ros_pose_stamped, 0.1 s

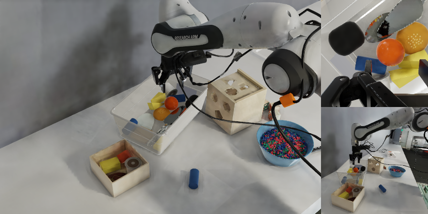R 708 11 106, 0 -1 -100, 28 96 -1, 63. Camera -175 748 993, 60 -47 -65, -61 -79 0
pose: {position: {x: 0.7081, y: 0.0113, z: 0.1059}, orientation: {x: -0.142, y: -0.990, z: 0.006, w: 0.000}}
gripper: {position: 0.0632}

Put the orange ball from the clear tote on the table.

pose: {position: {x: 0.7125, y: 0.0125, z: 0.1002}, orientation: {x: -0.136, y: -0.991, z: -0.002, w: -0.001}}
gripper: {position: 0.0629}
